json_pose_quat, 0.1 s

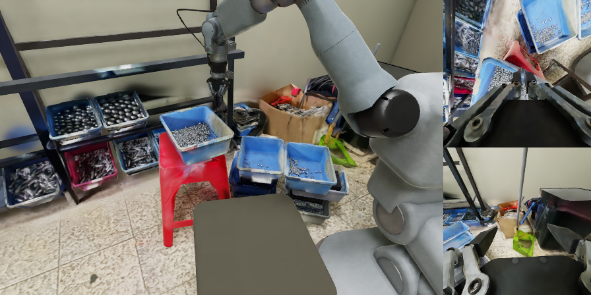R 420 -320 523, 92 28 -28, 29 -96 0, 101. L 464 517 536, 1 1 -100, -68 -73 -1, 7. Camera -426 630 984, 80 -11 -59, -14 -99 0
{"right": {"position": [0.420, -0.320, 0.523], "rotation": [0.087, -0.792, -0.120, -0.593], "gripper": 0.101}, "left": {"position": [0.464, 0.517, 0.536], "rotation": [0.006, -0.930, 0.368, -0.003], "gripper": 0.007}}

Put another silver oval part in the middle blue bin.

{"left": {"position": [0.473, 0.455, 0.503], "rotation": [0.002, -0.909, 0.416, 0.000], "gripper": 0.000}}
